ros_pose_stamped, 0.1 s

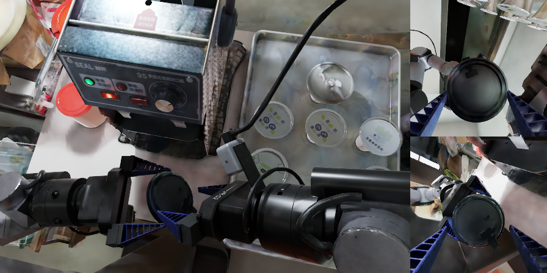R 184 -114 239, 4 84 -54, 49 -49 -72, 102. L 183 -78 227, 21 -97 8, 94 18 -28, 96. Camera 186 -174 710, 24 9 -97, 18 -98 -5
right_pose: {position: {x: 0.1836, y: -0.1144, z: 0.2391}, orientation: {x: -0.851, y: -0.214, z: -0.139, w: 0.460}}
right_gripper: {position: 0.1022}
left_pose: {position: {x: 0.1830, y: -0.0776, z: 0.2275}, orientation: {x: 0.345, y: 0.584, z: -0.538, w: 0.501}}
left_gripper: {position: 0.0959}

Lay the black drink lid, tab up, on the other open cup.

right_pose: {position: {x: 0.1849, y: -0.1098, z: 0.2379}, orientation: {x: -0.851, y: -0.215, z: -0.139, w: 0.459}}
right_gripper: {position: 0.1030}
left_pose: {position: {x: 0.1829, y: -0.0774, z: 0.2275}, orientation: {x: 0.344, y: 0.584, z: -0.538, w: 0.501}}
left_gripper: {position: 0.0887}
